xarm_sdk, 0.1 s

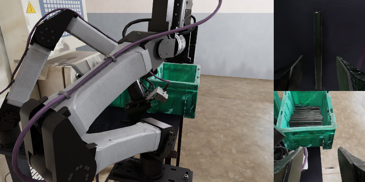R 209 -261 295, 99 -7 -10, -7 -100 -1, 50. L 260 -117 19, 2 -36 -93, -100 -7 1, 48. Camera -418 -317 424, 89 27 -37, 29 -96 -1
right.set_servo_cartesian([208.5, -260.8, 295.3, -174.9, -84.4, -9.3])
right.set_gripper_position(488)
left.set_servo_cartesian([260.4, -116.5, 19.1, 179.4, -21.1, -85.8])
left.set_gripper_position(473)

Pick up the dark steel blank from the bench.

right.set_servo_cartesian([208.5, -260.8, 295.5, -174.9, -84.4, -9.3])
right.set_gripper_position(491)
left.set_servo_cartesian([263.0, -119.0, 14.5, 179.8, -21.5, -85.5])
left.set_gripper_position(469)
